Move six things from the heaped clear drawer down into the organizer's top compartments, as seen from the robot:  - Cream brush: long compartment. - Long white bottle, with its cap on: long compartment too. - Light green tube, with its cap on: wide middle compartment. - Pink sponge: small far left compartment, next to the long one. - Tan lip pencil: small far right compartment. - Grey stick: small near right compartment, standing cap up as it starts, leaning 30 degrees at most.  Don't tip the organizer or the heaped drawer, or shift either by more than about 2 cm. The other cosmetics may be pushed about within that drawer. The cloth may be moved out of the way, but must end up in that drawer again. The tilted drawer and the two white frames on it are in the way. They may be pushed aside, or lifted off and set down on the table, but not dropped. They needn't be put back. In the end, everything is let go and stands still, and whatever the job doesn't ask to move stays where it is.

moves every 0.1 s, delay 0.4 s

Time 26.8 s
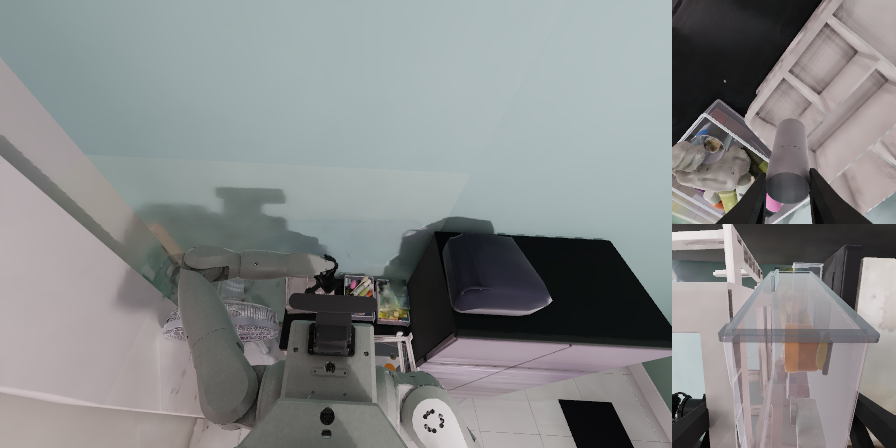C552 R564809288524498597505600500071e608731188 L499780380499600500433499574026e397697360

L501517498
L501516496e501516496
L501515499e501516496
L501514501
L500513498
L501510498
L501509499
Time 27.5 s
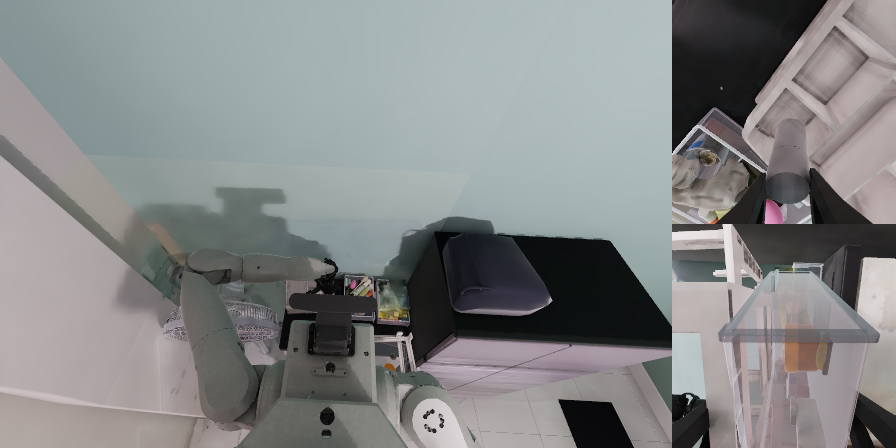C552 R564809288524498597505600500071e608731188 L499786380499600500433499574026e398702360

L501509499
L501509499
L501508499
L501505499
L500503499
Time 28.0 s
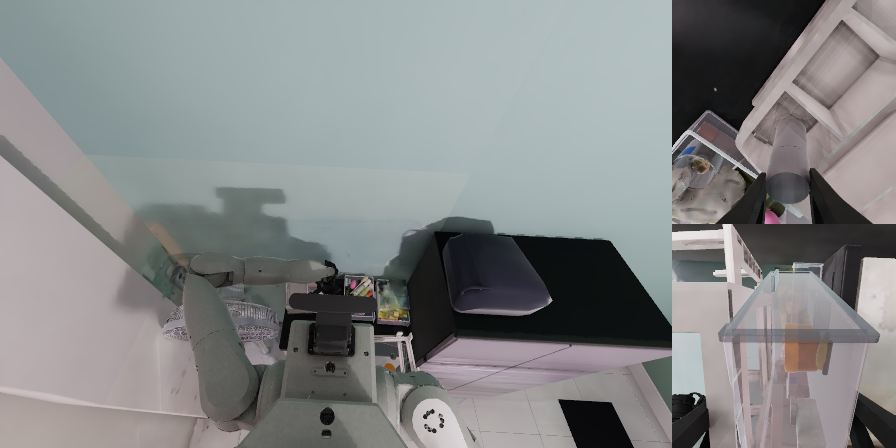C552 R564809288524498597505600500071e608731188 L500791380499600501433499574026e398706359

hold
hold
hold
L500501500500500500514
L500501500500500500510
